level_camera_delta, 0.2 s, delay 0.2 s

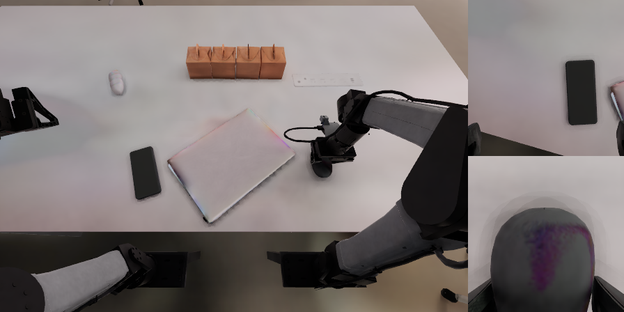R 294 558 250, -1 100 -4, 100 1 -1, 65. L -386 283 192, -11 91 39, 95 -1 30, 98. Camera 583, 0 90 43, 100 0 0

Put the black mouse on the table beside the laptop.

R501501504503499499494 L500500500
